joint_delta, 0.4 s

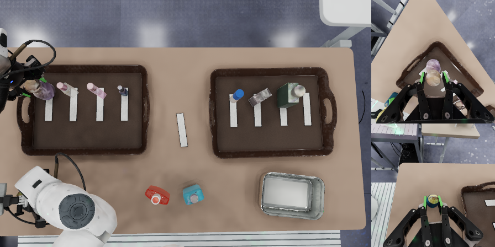R joints 58 59 14 -61 15 156 -40, 344 440 46, 0 70 -72, 100 0 0, 36. L joints 9 20 -7 -101 1 121 -43, 648 428 97, 0 1 -100, 71 -70 -1, 56. Camera 465 13 854, 10 -3 -99, 0 -100 3

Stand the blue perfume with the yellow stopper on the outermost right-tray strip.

R500500500500501499500465 L501482500523498459501499
